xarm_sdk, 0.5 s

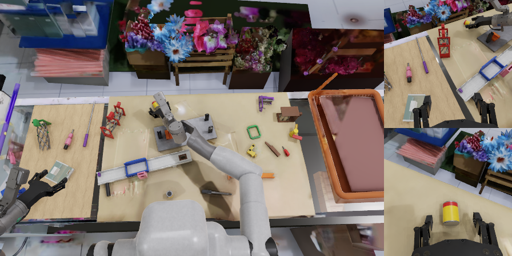R 644 113 25, 77 41 -50, 48 -88 2, 66. L 256 430 257, 75 -31 -59, -37 -93 2, 72. Camera 41 -40 1125, 40 -1 -92, -3 -100 -1
right.set_servo_cartesian([644.3, 113.3, 24.7, 177.4, -60.2, 31.0])
right.set_gripper_position(777)
left.set_servo_cartesian([256.0, 430.2, 257.0, 178.5, -54.0, -20.6])
left.set_gripper_position(850)

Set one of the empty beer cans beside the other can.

right.set_servo_cartesian([649.6, 119.4, 21.3, 177.4, -60.2, 31.1])
right.set_gripper_position(639)
